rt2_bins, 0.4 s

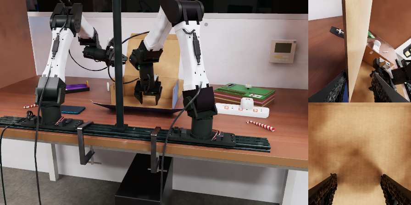R 317 -16 17, 41 2 -91, 4 -100 0, 60. L 448 130 170, 11 -98 -19, -83 -20 52, 34. Camera -749 -257 367, 93 19 -31, 20 -98 1

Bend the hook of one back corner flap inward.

0 128 128 128 128 128 128 82 118 148 121 169 128 137 156
